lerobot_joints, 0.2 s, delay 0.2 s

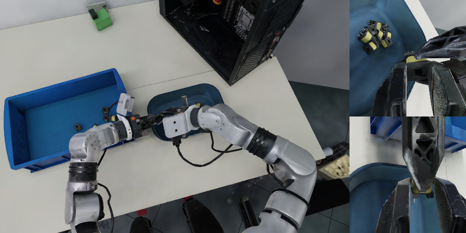R joints -69 -61 61 -1 28 10 35, 362 -43 132, 42 68 -60, 83 -2 56, 15. L joints -66 25 -19 39 -60 64 -39, 365 -31 127, 18 -94 -30, -54 -35 77, 15. Camera 118 -9 761, 35 -9 -93, -25 -97 0
{"right_j1.pos": -68.7, "right_j2.pos": -60.8, "right_j3.pos": 60.9, "right_j4.pos": -0.5, "right_j5.pos": 28.2, "right_j6.pos": 9.9, "right_j7.pos": 34.7, "right_grip.pos": 19, "left_j1.pos": -65.5, "left_j2.pos": 25.2, "left_j3.pos": -18.8, "left_j4.pos": 38.9, "left_j5.pos": -59.7, "left_j6.pos": 63.5, "left_j7.pos": -38.6, "left_grip.pos": 19}

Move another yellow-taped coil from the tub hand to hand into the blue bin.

{"right_j1.pos": -67.8, "right_j2.pos": -66.5, "right_j3.pos": 59.1, "right_j4.pos": -7.2, "right_j5.pos": 33.7, "right_j6.pos": 16.3, "right_j7.pos": 32.7, "right_grip.pos": 34, "left_j1.pos": -65.3, "left_j2.pos": 30.1, "left_j3.pos": -16.3, "left_j4.pos": 34.7, "left_j5.pos": -61.8, "left_j6.pos": 68.4, "left_j7.pos": -35.3, "left_grip.pos": 0}
